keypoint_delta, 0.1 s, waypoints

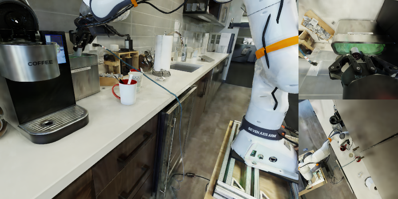R -339 92 782, -49 83 27, -47 1 -88, 37. Camera 342, 3 40 91, 100 -6 0

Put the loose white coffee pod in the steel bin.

R465552517493510456528509521
